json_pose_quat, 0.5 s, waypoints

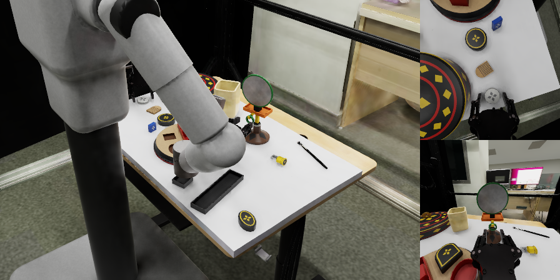R 417 -99 93, 97 24 -5, 24 -97 -2, 38. L 331 354 20, -10 -32 -94, -96 29 1, 62. Camera -359 -932 783, 51 66 -55, 79 -61 0
{"right": {"position": [0.417, -0.099, 0.093], "rotation": [0.088, -0.719, -0.082, -0.685], "gripper": 0.038}, "left": {"position": [0.331, 0.354, 0.020], "rotation": [0.139, 0.586, -0.792, 0.100], "gripper": 0.062}}

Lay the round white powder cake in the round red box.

{"left": {"position": [0.330, 0.354, 0.019], "rotation": [0.138, 0.588, -0.790, 0.103], "gripper": 0.006}}
